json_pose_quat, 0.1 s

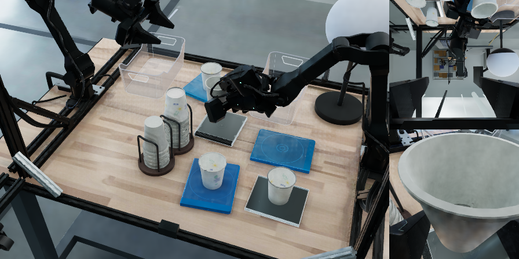R 23 4 118, 42 77 -48, 88 -47 0, 58. L -60 130 358, -2 -94 -34, 100 -2 1, 79. Camera -977 -293 917, 70 26 -66, 34 -94 0
{"right": {"position": [0.023, 0.004, 0.118], "rotation": [0.262, -0.737, -0.441, -0.439], "gripper": 0.058}, "left": {"position": [-0.060, 0.130, 0.358], "rotation": [0.403, 0.586, 0.572, -0.409], "gripper": 0.079}}

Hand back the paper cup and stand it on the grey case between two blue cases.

{"right": {"position": [0.032, -0.003, 0.087], "rotation": [0.240, -0.757, -0.404, -0.453], "gripper": 0.056}, "left": {"rotation": [0.403, 0.587, 0.572, -0.408], "gripper": 0.080}}
